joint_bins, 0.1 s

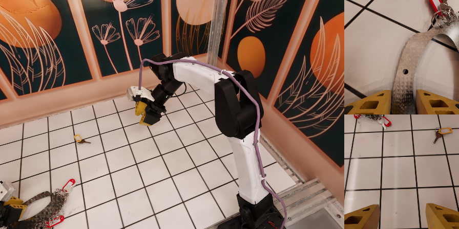R joints 13 118 106 -65 -44 -72, 407 -100 173, 1 71 -71, 100 -2 -1, 43. L joints 28 113 58 -34 47 85, 333 338 13, 33 -65 -68, -86 -50 5, 21. Camera -121 1 719, 65 -27 -71, -39 -92 0

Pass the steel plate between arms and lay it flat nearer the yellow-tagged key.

128 128 128 128 128 128 121 128 127 128 128 127 127 0
